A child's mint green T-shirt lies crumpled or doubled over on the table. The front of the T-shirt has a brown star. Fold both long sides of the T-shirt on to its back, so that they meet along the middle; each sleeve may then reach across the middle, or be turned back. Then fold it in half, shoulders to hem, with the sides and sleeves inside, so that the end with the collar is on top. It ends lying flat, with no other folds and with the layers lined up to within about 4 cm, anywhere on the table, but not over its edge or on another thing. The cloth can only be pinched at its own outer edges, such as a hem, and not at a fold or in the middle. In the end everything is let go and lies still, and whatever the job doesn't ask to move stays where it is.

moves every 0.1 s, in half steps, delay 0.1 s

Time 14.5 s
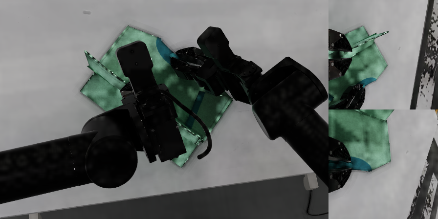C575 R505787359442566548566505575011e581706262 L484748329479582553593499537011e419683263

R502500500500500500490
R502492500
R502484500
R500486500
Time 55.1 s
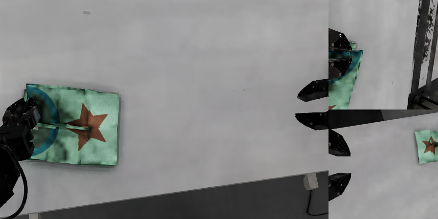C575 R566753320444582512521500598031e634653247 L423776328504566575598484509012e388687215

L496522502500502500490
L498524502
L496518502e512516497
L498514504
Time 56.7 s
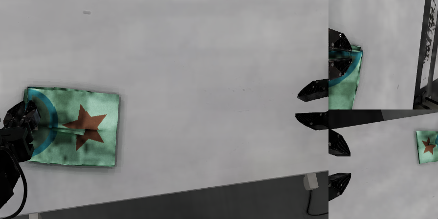C575 R566753320444582512521500598031e634653247 L422783329505566575598484508012e392691215

hold
hold
L503480488500498500490
L506458476500492500490
L508444473502492500490
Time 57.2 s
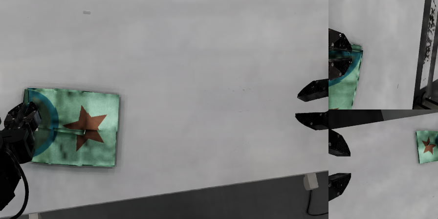C575 R566753320444582512521500598031e634653247 L422781327503566575598484510012e391690214

L516444475502492500490
L511466485
L508488496
hold
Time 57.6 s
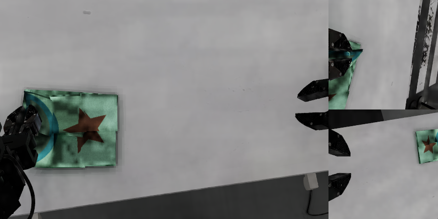C575 R566753320444582512521500598031e634653247 L425772323500565576598484514012e388686211

L494500500
L494500500
L494500500
hold
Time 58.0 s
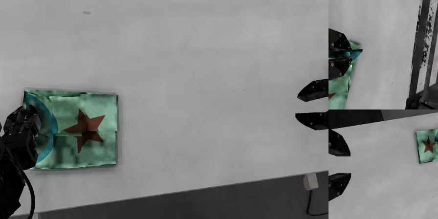C575 R566753320444582512521500598031e634653247 L424772323500565576598484514012e388686210

hold
hold
hold
hold
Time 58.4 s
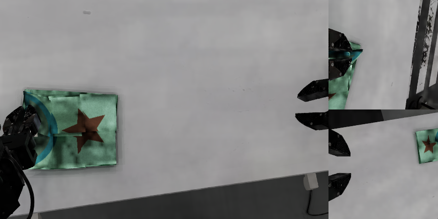C575 R566753320444582512521500598031e634653247 L424772323500565576598484514012e388686211

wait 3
L497510516500506500490
L496520532500512500490
L496512526500506500490
L495516518500504500490
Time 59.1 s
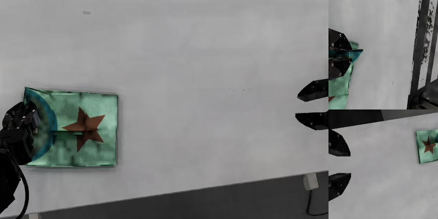C575 R566753320444582512521500598031e634653247 L423774327503565576598484509012e388687213

L497522518
L495524518500504500490
L499514512
L498512506
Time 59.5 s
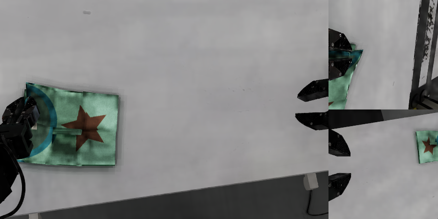C575 R566753320444582512521500598031e634653247 L422778330506565576598484507012e390689215

L502514506
L502514506500502500490
L500512506
L498512506
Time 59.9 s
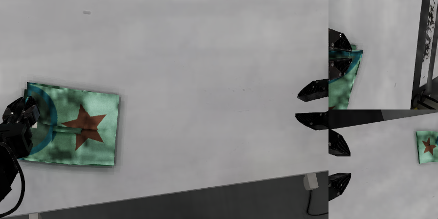C575 R566753320444582512521500598031e634653247 L422781331506565576598484506012e391690216

L500514506
L502510506
L504504504
L504500502
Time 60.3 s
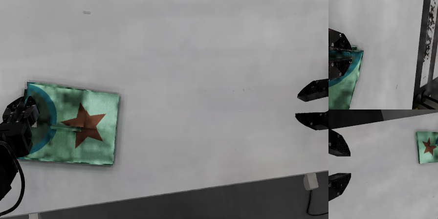C575 R566753320444582512521500598031e634653247 L421783331506565575598484506012e393692217

L504498502
L504498502
hold
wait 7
L498502492
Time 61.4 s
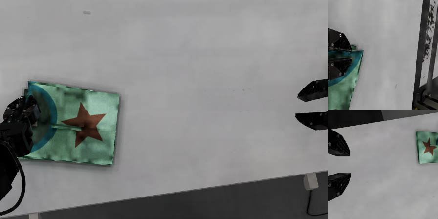C575 R566753320444582512521500598031e634653247 L422783332506565576598484506012e393692217

L497506484500498500490
L495506484
L498504492
L496498498498500500521
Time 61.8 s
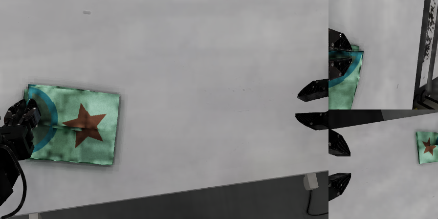C575 R566753320444582512521500598031e634653247 L422784330506565576598483507012e392691216

L496496498498500500521
L493460490500498502517
L493426482500498500507
L497410478
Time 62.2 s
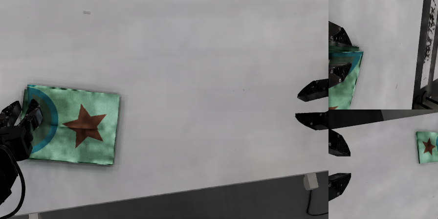C575 R566753320444582512521500598031e634653247 L421779328505566575598484508030e390688215

L501410478
L503448486
L504482496
L500502496
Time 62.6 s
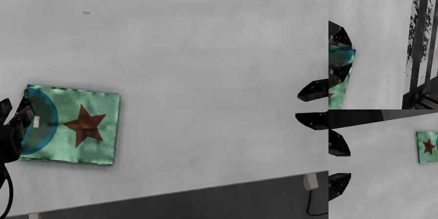C575 R566753320444582512521500598031e634653247 L421765326506565576598483507031e384680211

L498502496
L496502498
L496502498
hold
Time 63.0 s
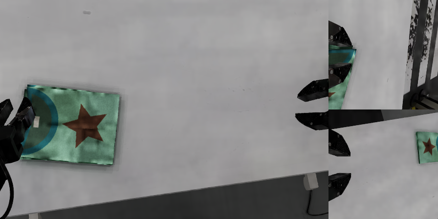C575 R566753320444582512521500598031e634653247 L421765325506566575598483507031e384679211

hold
hold
hold
hold
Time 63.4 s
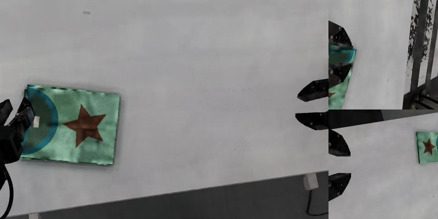C575 R566753320444582512521500598031e634653247 L421765325506566575598483507031e384679211

hold
hold
hold
hold
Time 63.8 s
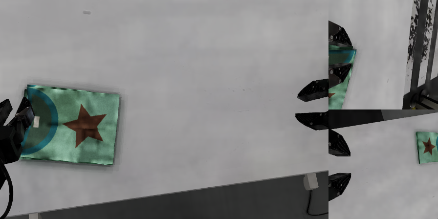C575 R566753320444582512521500598031e634653247 L421765325505566575598483507031e384679211

done
